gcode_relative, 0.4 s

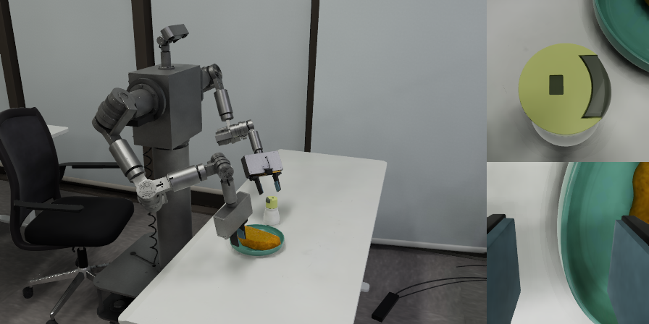R 439 -339 71, 6 24 -97, 25 94 25, 32. L 457 -37 138, 45 -46 -77, -70 -71 1, 69. Camera 951 -1673 877, -33 88 -34, 94 35 0

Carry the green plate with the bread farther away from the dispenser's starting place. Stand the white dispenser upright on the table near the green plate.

T1 G91 G1 X-0.9 Y-6.1 Z24.8 A0.0 B0.0 C0.1 S31.9
T2 G91 G1 X-6.8 Y7.6 Z26.2 A0.0 B0.0 C0.0 S70.3
